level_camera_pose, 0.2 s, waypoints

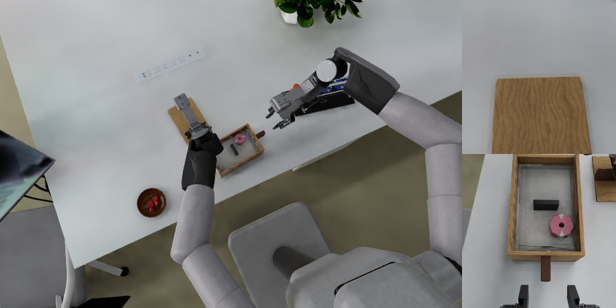R 144 951 326, -52 80 -30, -51 0 86, 36. L -142 1095 347, -27 86 44, 85 -1 52, 16. Camera 1120, 0 98 22, 100 0 0
R536738332448580470449500586036 L465774337473586544585499552016

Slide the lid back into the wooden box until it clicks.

R535743331452583472449499586038 L464769336474586544585500552004
